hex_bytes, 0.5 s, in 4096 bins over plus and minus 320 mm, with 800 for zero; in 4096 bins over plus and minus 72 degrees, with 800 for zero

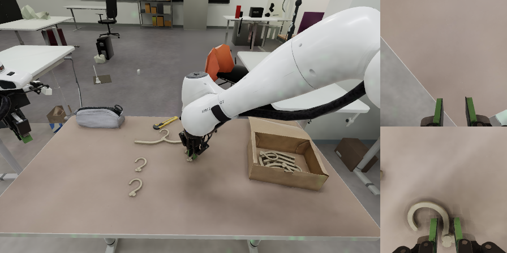R 27 560 550, 0 100 1, 75 0 -66, 17. L -503 394 447, 0 100 0, 86 0 -50, 29. Camera 577, 2 60 80, 100 -3 0

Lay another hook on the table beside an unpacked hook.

8238247548047FD7FFC96800800800800800800A5F
